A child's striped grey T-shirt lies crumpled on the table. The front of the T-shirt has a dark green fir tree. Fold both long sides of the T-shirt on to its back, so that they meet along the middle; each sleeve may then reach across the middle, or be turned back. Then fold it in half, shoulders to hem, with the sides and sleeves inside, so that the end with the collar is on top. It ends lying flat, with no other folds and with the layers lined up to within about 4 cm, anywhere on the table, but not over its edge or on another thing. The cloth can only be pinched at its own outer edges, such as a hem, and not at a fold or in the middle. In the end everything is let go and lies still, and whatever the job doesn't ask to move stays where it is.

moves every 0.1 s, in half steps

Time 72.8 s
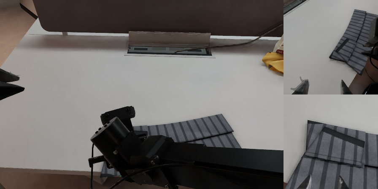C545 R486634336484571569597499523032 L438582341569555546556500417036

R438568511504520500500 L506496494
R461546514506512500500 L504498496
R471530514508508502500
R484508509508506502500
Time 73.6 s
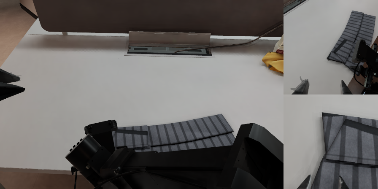C545 R477645337487570570598500518032 L439582341571554545555499416036

R508496506506504496500
R506496504
R502498502
hold
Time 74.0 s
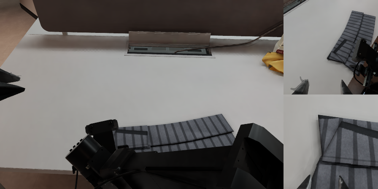C545 R478644337489569572599498516032 L439582341571554545555499416036

hold
hold
hold
R500504498
R498510494
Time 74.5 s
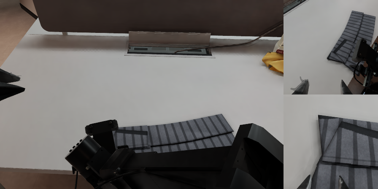C545 R478645337489569572599498516032 L439582341571554545555499416036

R498512494
R500514494
R500514496
R500514496
